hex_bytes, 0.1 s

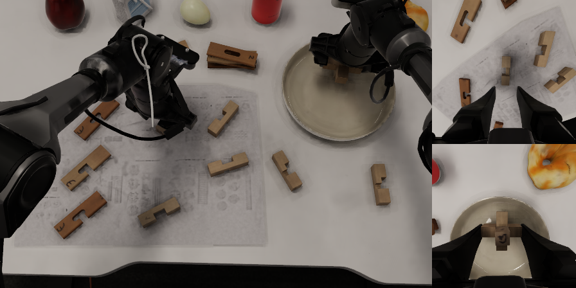R 243 809 482, 4 97 25, 98 1 -18, 69. L -85 794 362, 2 100 2, 85 0 -52, 38. Camera 859, 1 93 37, 100 -1 0

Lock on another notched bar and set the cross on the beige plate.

8058007FF8008008006BD8008008008008008009B7
